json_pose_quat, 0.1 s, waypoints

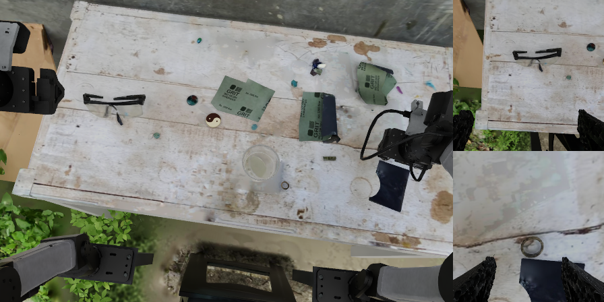R 323 -379 51, 25 -4 -97, -21 -98 -1, 60. L 275 355 303, 45 0 -89, 1 -100 0, 94. Camera 41 9 806, 30 2 -95, 10 -99 1
{"right": {"position": [0.323, -0.379, 0.051], "rotation": [0.006, 0.986, -0.103, 0.128], "gripper": 0.060}, "left": {"position": [0.275, 0.355, 0.303], "rotation": [0.000, -0.973, -0.005, -0.231], "gripper": 0.094}}

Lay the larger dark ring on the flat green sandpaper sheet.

{"right": {"position": [0.320, -0.379, 0.046], "rotation": [0.011, 0.987, -0.105, 0.119], "gripper": 0.053}}
